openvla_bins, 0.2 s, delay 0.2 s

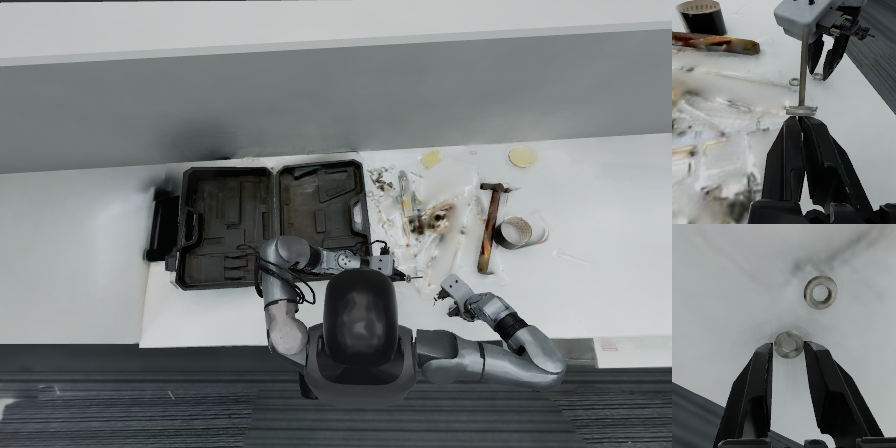R 324 229 984, -11 24 96, 82 -53 22, 20. L 174 140 946, 93 26 25, -17 93 -33, 3. Camera 1022, -1 -33 -94

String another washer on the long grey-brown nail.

111 111 107 146 92 127 24 128 128 128 128 128 128 0
